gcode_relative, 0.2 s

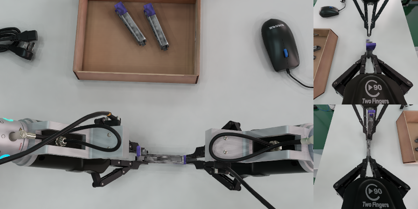R 399 -60 43, 3 65 -76, 100 -4 0, 7. L 404 34 39, 0 -67 -74, -100 0 0, 16. Camera 299 -2 847, 25 1 -97, 0 -100 -1

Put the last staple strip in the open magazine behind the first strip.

T1 G91 G1 X7.3 Y26.1 Z1.8 A4.6 B-0.8 C2.4 S2.2
T2 G91 G1 X0.0 Y0.0 Z0.0 A0.0 B0.0 C0.0 S0.0
